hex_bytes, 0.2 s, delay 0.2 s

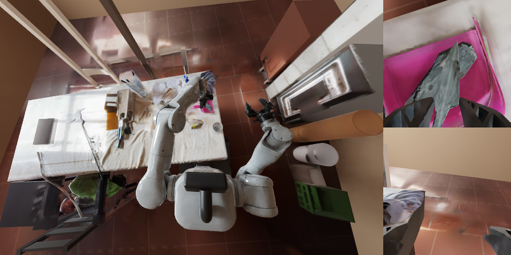R 327 651 303, -22 29 93, 97 -1 23, 79. L 35 825 381, 20 98 -4, -23 0 -97, 23. Camera 870, -9 97 22, 100 9 0

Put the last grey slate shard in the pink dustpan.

8008008008008008000007E680285D7FD8077F7DA9
